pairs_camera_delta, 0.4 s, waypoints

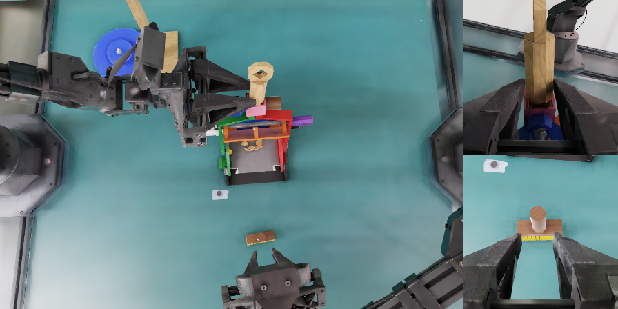R 56 170 671, -10 -53 84, 98 -18 0, 25. L 24 -90 599, 100 -2 0, 2 90 -43, 21. Camera 792, -5 -22 -97

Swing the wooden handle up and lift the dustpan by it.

R: grip=+1 | L: position x=-2 y=-19 z=-56 rotation rx=+7.7 ry=+2.2 rz=-1.5 grip=-21
